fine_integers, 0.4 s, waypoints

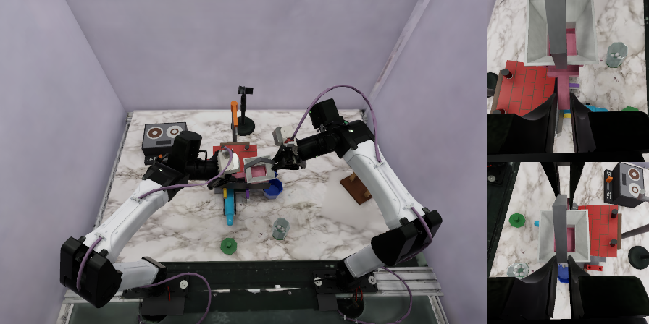R 270 -63 305, -2 87 -50, 96 15 22, 12. L 267 54 247, 22 -87 -43, -97 -13 -22, 16. Camera -158 45 954, 56 -2 -83, -2 -100 2
27048,-6345,30531,-13720,-18265,-10400,1189,26691,5393,24727,16074,-16119,12294,1568

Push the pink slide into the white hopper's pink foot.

26660,-5844,30900,-13367,-18165,-10487,0,26834,4370,25454,15700,-16161,12635,0
